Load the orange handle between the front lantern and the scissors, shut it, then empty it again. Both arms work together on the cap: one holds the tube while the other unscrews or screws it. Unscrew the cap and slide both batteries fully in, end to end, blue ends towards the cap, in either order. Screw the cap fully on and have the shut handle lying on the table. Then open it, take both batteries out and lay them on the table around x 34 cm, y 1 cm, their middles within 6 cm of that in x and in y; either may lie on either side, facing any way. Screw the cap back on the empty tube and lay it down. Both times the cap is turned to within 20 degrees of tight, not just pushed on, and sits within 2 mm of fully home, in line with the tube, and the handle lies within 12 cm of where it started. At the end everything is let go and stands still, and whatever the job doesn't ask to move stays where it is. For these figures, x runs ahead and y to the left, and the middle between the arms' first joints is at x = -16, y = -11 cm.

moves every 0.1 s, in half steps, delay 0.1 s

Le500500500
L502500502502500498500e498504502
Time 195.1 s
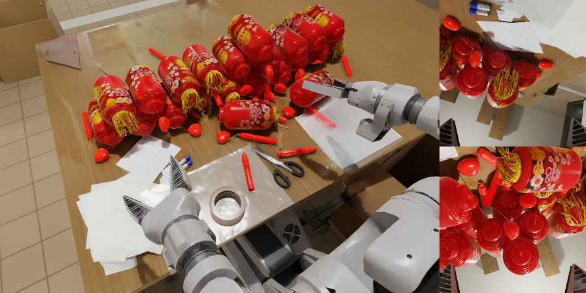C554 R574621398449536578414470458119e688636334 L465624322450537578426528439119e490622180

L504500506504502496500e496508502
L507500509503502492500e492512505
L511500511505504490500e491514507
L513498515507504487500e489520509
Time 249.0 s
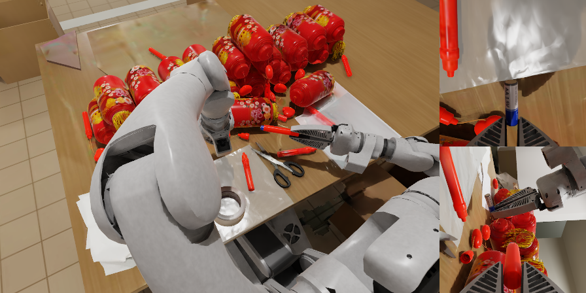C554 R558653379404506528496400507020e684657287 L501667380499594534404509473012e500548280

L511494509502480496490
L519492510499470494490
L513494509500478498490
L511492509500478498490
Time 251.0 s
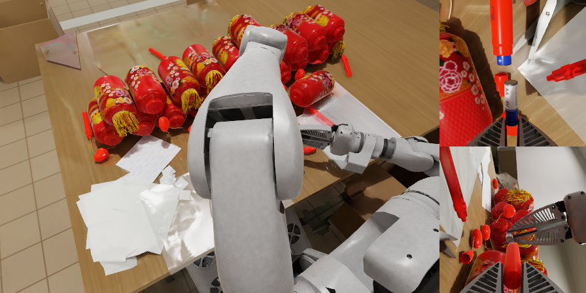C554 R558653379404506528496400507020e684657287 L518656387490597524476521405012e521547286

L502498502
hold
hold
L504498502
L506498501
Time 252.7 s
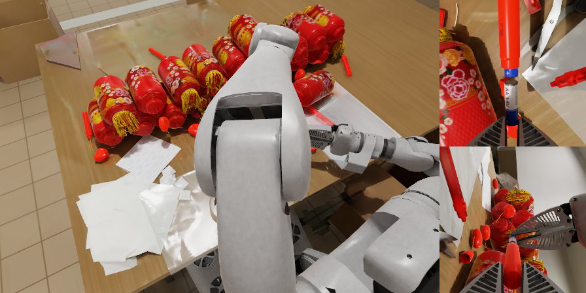C554 R558653379404506528496400507020e684657287 L522655387489596525474521406012e523547285

L512500499
L512498499
L512498499
L510500499
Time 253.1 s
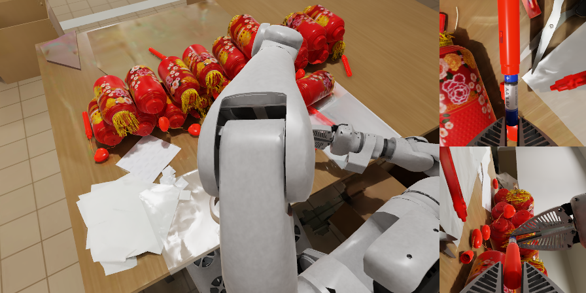C554 R558653379404506528496400507020e684657287 L523655387489596525474521406012e524546285

L510500497
L512500497
L512500497
L512500497
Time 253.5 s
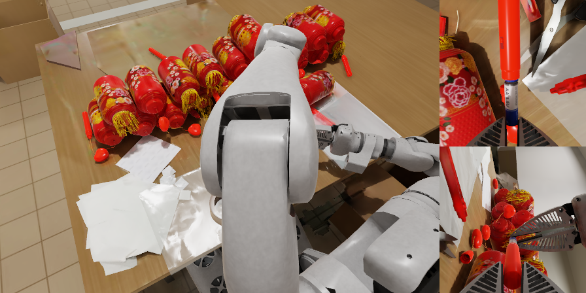C554 R558653379404506528496400507020e684657287 L525655387489596525474521406012e525546285

L512500499
L512500499
L510500499
L506500499
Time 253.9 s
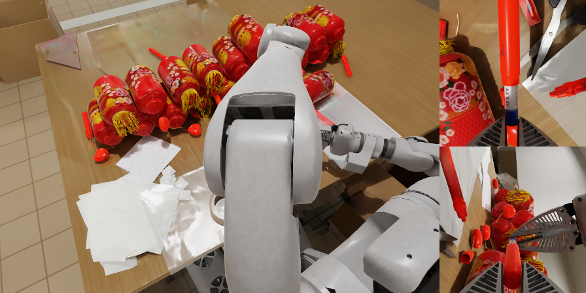C554 R558653379404506528496400507020e684657287 L526655386489596525474521406012e525546285

L504500500
L504500500
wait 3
L514498497
L524498494
L518500495
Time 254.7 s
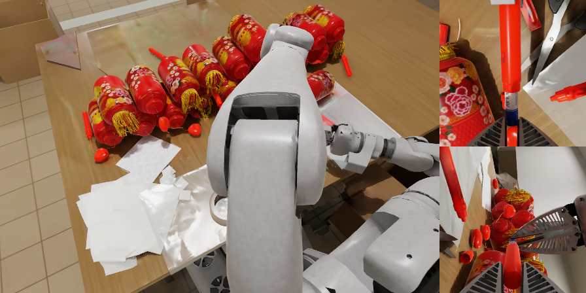C554 R558653379404506528496400507020e684657287 L528655386489596525474522406012e526546284

L518500495
L524498494
L518498496
L510500497
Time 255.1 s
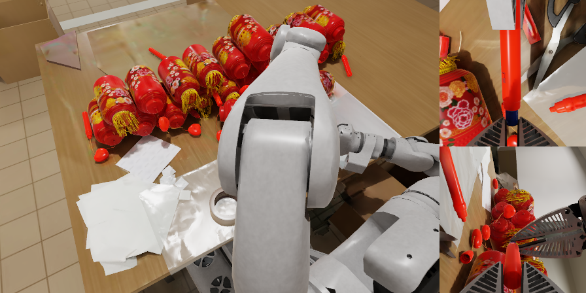C554 R558653379404506528496400507020e684657287 L533654385489596525474522406012e529546283

L508500497
L504500498500500500514e492500503
L500500500500500500513e490500503
L496500500498500500511
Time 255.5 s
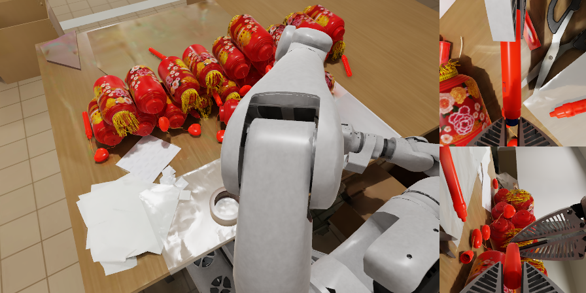C554 R558653379404506528496400507020e684657287 L535654384489596525474522406017e529546283

L496500500
L496498502
hold
hold
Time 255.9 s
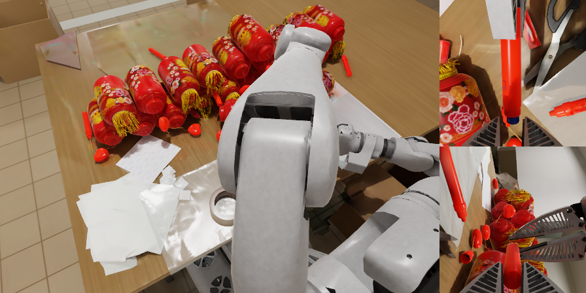C554 R558653379404506528496400507020e684657287 L534654384489596525474521406022e528546284

L488500503
L479500508
L477500508
L488500503500500498477
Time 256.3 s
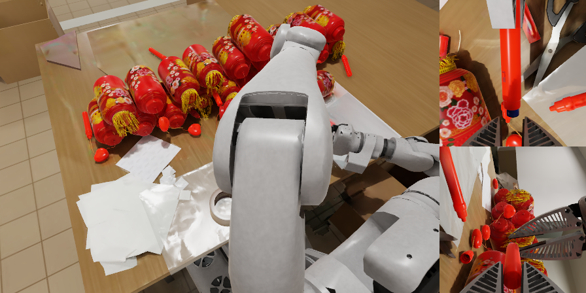C554 R558653379404506528496400507020e684657287 L532654385489596524474521406022e527546284

L496500500500500498477
L498500500500500500494
hold
hold
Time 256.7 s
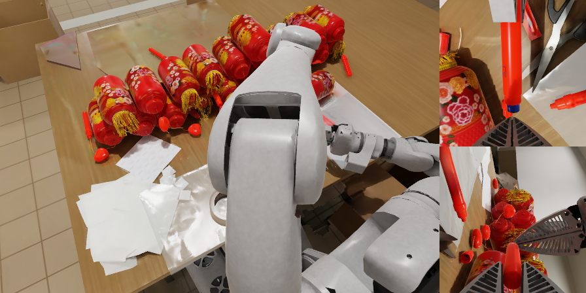C554 R558653379404506528496400507020e684657287 L531654386490596524474521406000e526546284

hold
L510500497
L522500494
L524498494
L516498495
L510500495
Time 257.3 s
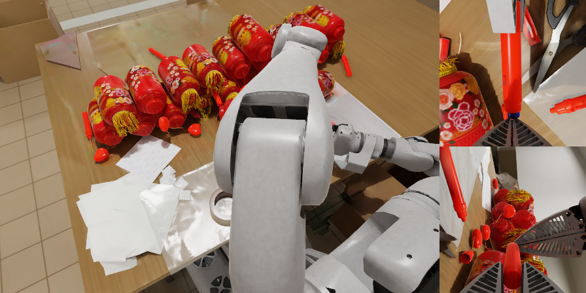C554 R558653379404506528496400507020e684657287 L534654385489596525474521406000e528546284

L508500497
L506500498
L494500502500498500530
L482500505502498500530
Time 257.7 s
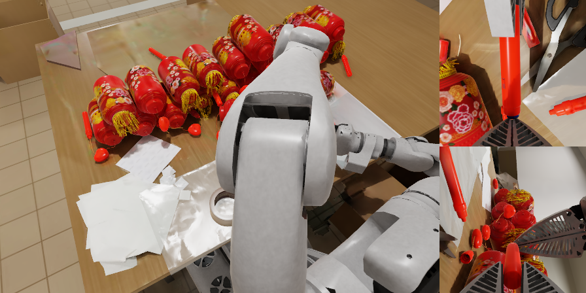C554 R558653379404506528496400507020e684657287 L534654385489596524474521406004e528546284

L480500506502498498520
L484510505501500494500
L487520509501500492500
L487524509501500490500
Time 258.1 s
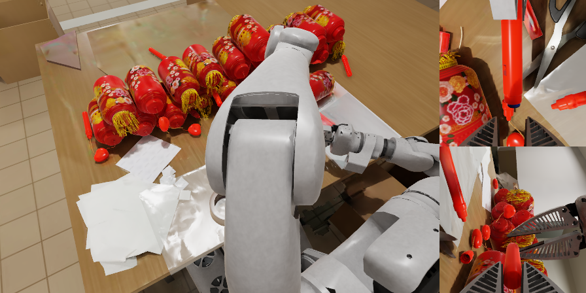C554 R558653379404506528496400507020e684657287 L530656386491596525475523406028e525546284

L489522507501500490500
L491520507501500490500
L493520507501500492500
L492518505501500494500
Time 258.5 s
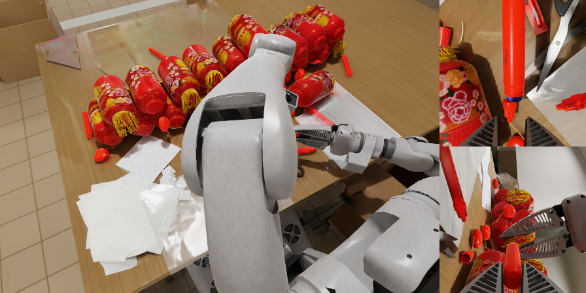C554 R558653379404506528496400507020e684657287 L528660388497596527477525406028e519547286

L494516504499500494500e471506509
L496516504499500494500e471508509
L500514504501500494500
L499512506501500494500
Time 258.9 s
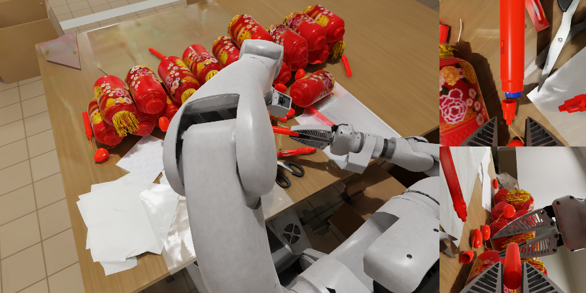C554 R558653379404506528496400507020e684657287 L527663389501596527477527406028e514548288

L498512504
L498510504502500496500
L499506506
L498508502500500496500
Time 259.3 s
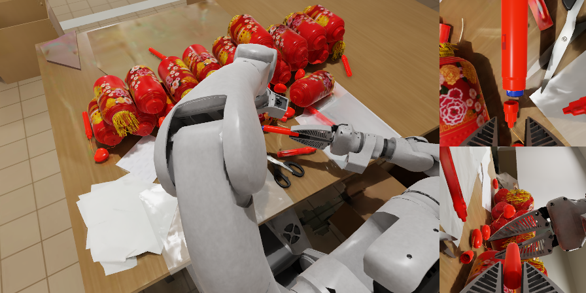C554 R558653379404506528496400507020e684657287 L526665390503596528478528407028e512549289

L500508502
L498506504502500496500
L499506506
L498508502500500496500
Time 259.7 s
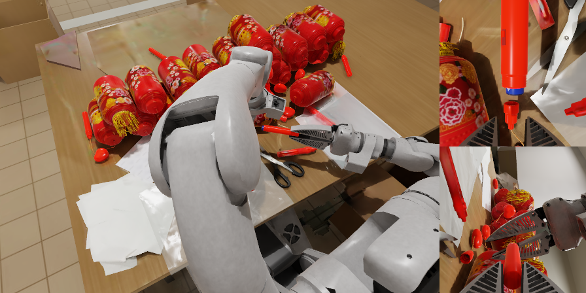C554 R558653379404506528496400507020e684657287 L526667390505596528478528407028e510550289

L500508502
L498506504
L498504504502498498500
L498504504502498496500
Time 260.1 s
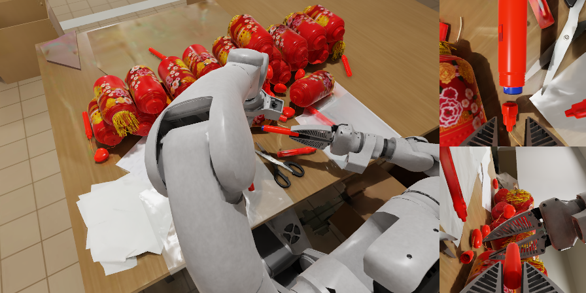C554 R558653379404506528496400507020e684657287 L526668391507596528479528407028e509551290

L498506502
L500508502
L500506502502500496500
hold
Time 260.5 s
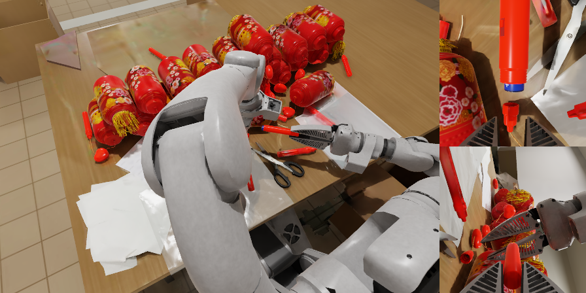C554 R558653379404506528496400507020e684657287 L525669391508596528480529407028e508551290

hold
hold
hold
L502512504500502500500
L503522508500504502500
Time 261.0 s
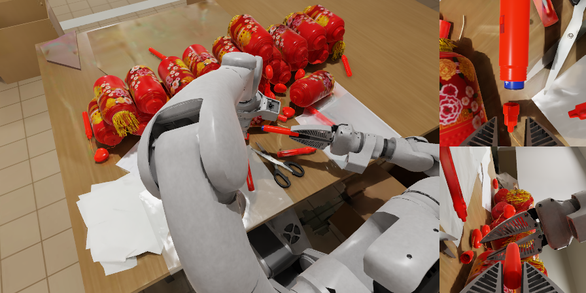C554 R558653379404506528496400507020e684657287 L525670391509595529480530407028e507551291

L503528510500504502500
L503528512500504502500
Re492514499 L503518508
Re492516499 L502518506
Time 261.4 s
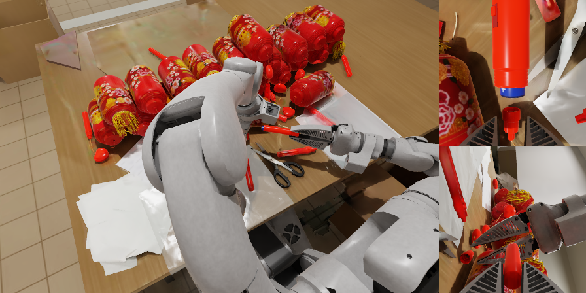C554 R558653379404506528496400507020e684657287 L526675393509595528477530407028e507553294

R500496500 L501524510
L501520508
L499514506
L497512508
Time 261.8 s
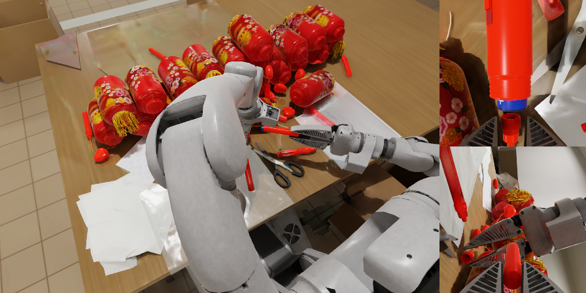C554 R558653378404506528496400507020e683659286 L527679394509596528476530407028e507555296

L497508506
L496504504
L494500504
L494500504
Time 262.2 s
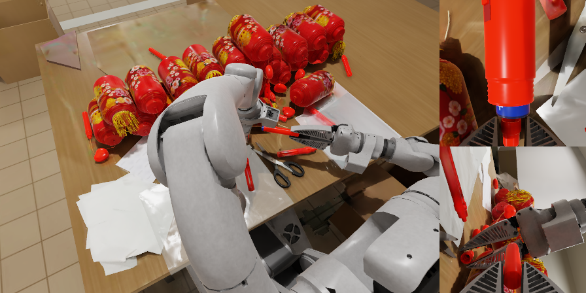C554 R558653379404506528496400507020e683659286 L527680394510596528476530407028e508556297

L494500504500500500471
L494500502500500500471
L498500500500500500478
L500500500500500500478
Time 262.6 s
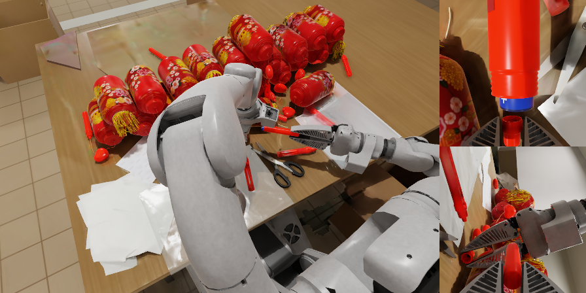C554 R558653379404506528496400507020e683659286 L526680395509595528476530408023e507556297

L500500500500500500478
L498488496498500496490
L497476492497500492490
L498470494499500490490
L498470494499502490490
L498478498
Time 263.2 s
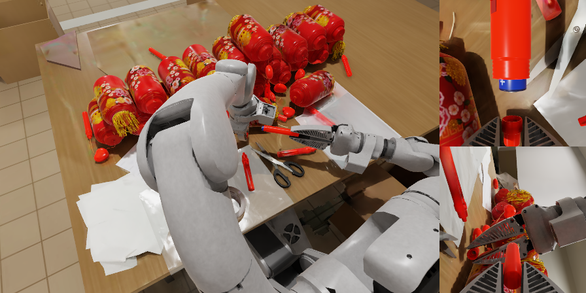C554 R558653379404506528496400507020e683659286 L526676393514595527477529407023e504556295

Re494510501 L496478498499500494490
Re494510501 L493474493498500494490
L492470495499500492490
L494470495499500490490
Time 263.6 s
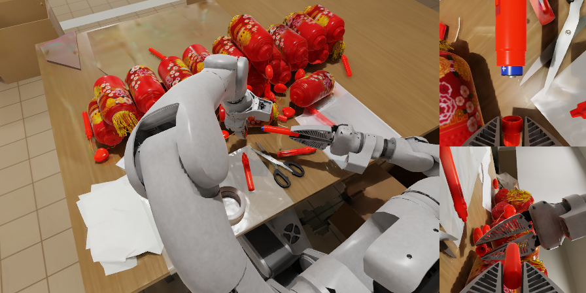C554 R558653379404506528496400507020e683660286 L524672392517595525478529407023e501555294

L498478496499500492490
R492502505496500498490 L496482498499500494490
R483506507494500495490 L494482495497502492490
R479508508495502492490 L492480495497502492490
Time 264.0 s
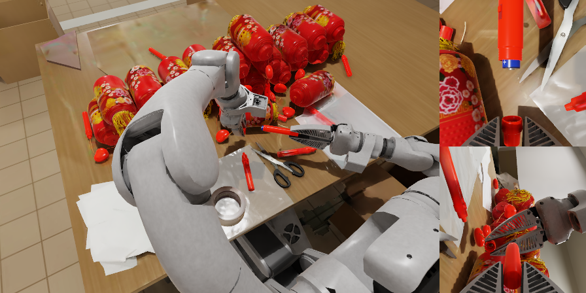C554 R557654379404507528496401509020e683660287 L523668391522595524479529407023e498555292

R480506506497502492490 L494482497499500492490
R484506505496502494490 L496486496499500494490
R486506505496500494490 L496486496499500494490
R490506503 L498488498
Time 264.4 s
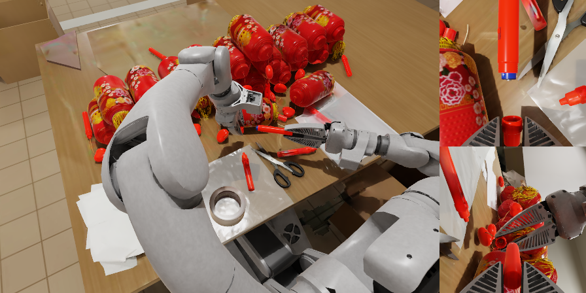C554 R554655381405512529491401513020e685659291 L521665390526594523479529407023e495556291

R490506503498502496490 L500494500
R488506503498502494490 Le490504499
R488504503 Le490504499
R492504503498500496490
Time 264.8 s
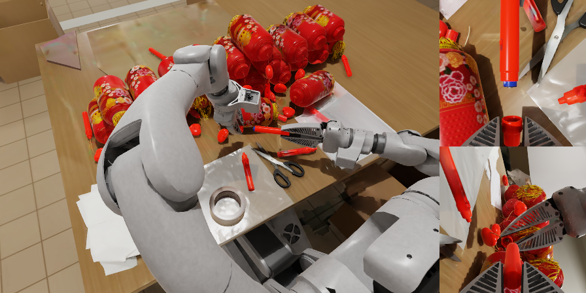C554 R552656381405515529489402514020e685658293 L521664390527593523480529406023e493556290

R492502503
R492502505498502496490
R492502505
R492500503
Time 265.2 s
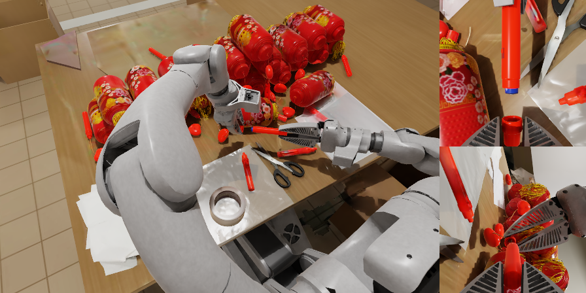C554 R550656382406517529487402516020e686658295 L521664390527593523480529406023e493556290

R492500503500500498490
R492502503498500496490
R492502503
R494500502
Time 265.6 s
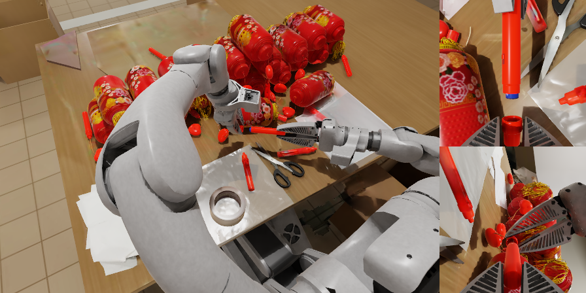C554 R549657382406519529485403518020e686657298 L521664390527593523480529406023e493556290

R494502502500500498490
R492502503498502496490
R492502503
R494500502
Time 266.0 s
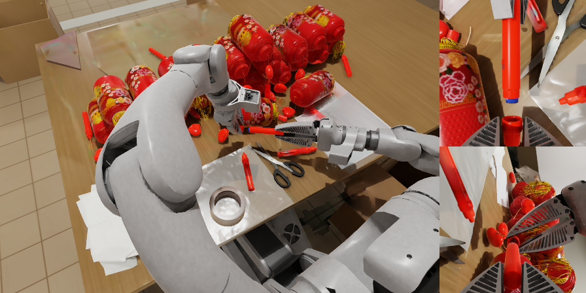C554 R548657383407521530484403519020e687657299 L521664390527593523480529406023e493556290

hold
hold
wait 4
R498500500
R494502501
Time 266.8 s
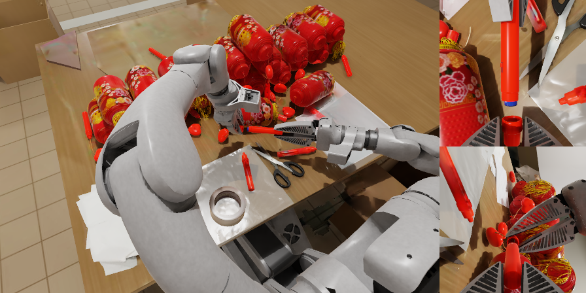C554 R547657383407521530484403519020e687657300 L521664390527593523480529406023e493556290

R492502501
R492500501
R494498501
R494500501
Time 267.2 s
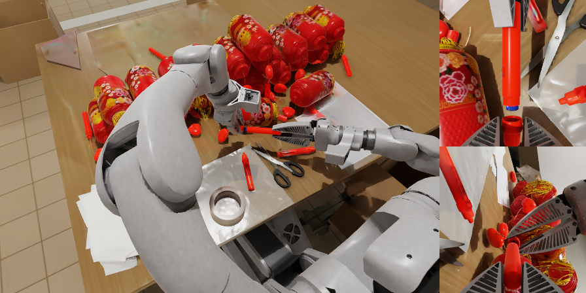C554 R546658383407521530484403519020e687658301 L521664390527593523480529406023e493556290

R492500501
R492498501
R494498501
R494498501
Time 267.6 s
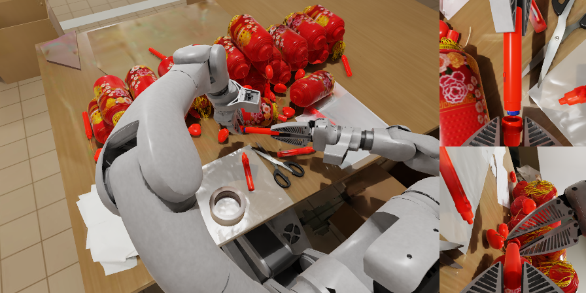C554 R545658383407522530484403519020e687658302 L521664390527593523480529406023e493556290

R494500501
R494500502
R494498502
R492498503
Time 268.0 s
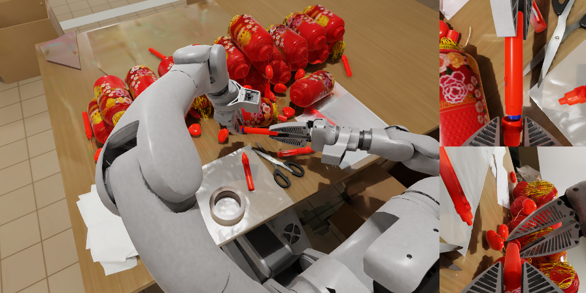C554 R544658383407521530484403519020e687658304 L521664390527593523480529406023e493556290

R492500503
R492500503
R494500502
R494500502
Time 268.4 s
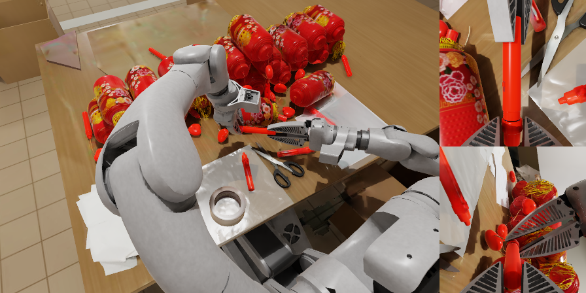C554 R542658384407521530484403519020e686658305 L520664390527594523480529406023e493556290

R492502503
R492502503
R494502502
R494500502
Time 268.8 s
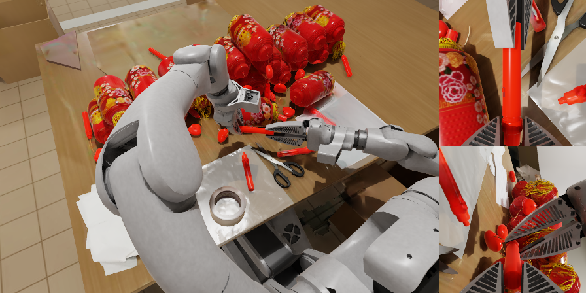C554 R541659384407521530484403519020e686659307 L520664390527594523480529406023e493556290

R494502502
R494502501
R500500500 L504498500
R500500500 L506498499
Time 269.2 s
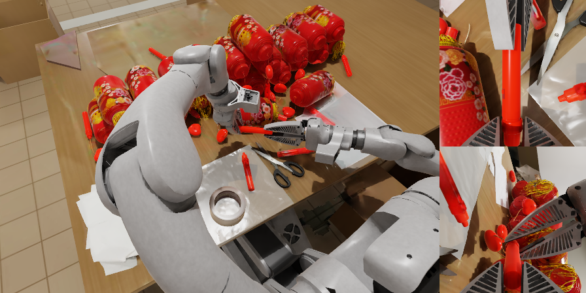C554 R540659384407521530484403519020e686659308 L520664390526594523480529406023e493556290

L506498499
L506498499
R500500500465508509506 L506498499
R498500500431516520500 L504498500
R498500500422518523500
R500500500420518523500
